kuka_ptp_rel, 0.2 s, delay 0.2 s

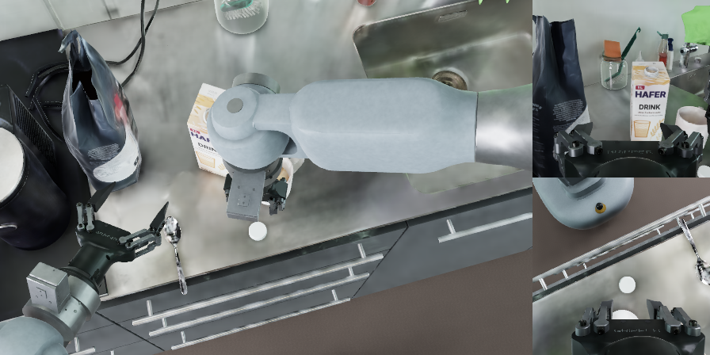R joints -127 -74 89 91 29 1 -71, 456 -33 129, 0 0 -100, 48 88 0, 45. L joints 21 -9 31 -122 -78 13 -2, 526 135 180, 71 -61 -35, -65 -76 0, 91. Camera 167 52 1002, 36 -13 -93, -33 -94 0

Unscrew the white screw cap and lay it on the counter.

END
